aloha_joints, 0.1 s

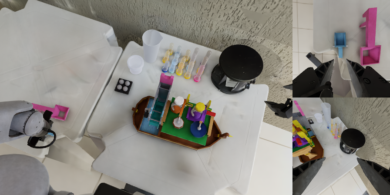R joints 40 -29 -69 -89 72 7 32, 498 -303 288, 45 42 -79, 81 -56 16, 82. L joints 37 9 20 -111 -173 -21 34, 146 459 62, 0 15 -99, 100 3 1, 32. Camera 100 12 897, 37 13 -92, 34 -94 0
[0.651, 0.157, 0.352, -1.943, -3.028, -0.359, 0.595, 0.39, 0.697, -0.498, -1.203, -1.547, 1.260, 0.124, 0.562, 0.99]

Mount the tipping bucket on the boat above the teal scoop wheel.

[0.637, 0.141, 0.365, -1.929, -3.032, -0.361, 0.602, 0.39, 0.697, -0.498, -1.203, -1.547, 1.260, 0.124, 0.562, 1.00]
